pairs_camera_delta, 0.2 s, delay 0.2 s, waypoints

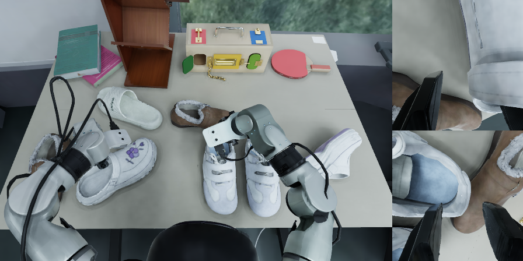R 77 8 642, -32 19 93, -39 -92 6, 38. L -275 86 643, -21 46 86, 48 82 -32, 44. Camera 688, 0 -47 -88

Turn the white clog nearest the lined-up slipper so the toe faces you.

R: position x=+0 y=+0 z=+0 rotation rx=+0.0 ry=-0.1 rz=-0.3 grip=-1 | L: position x=+1 y=+3 z=+8 rotation rx=+0.1 ry=+0.6 rz=-0.3 grip=-44
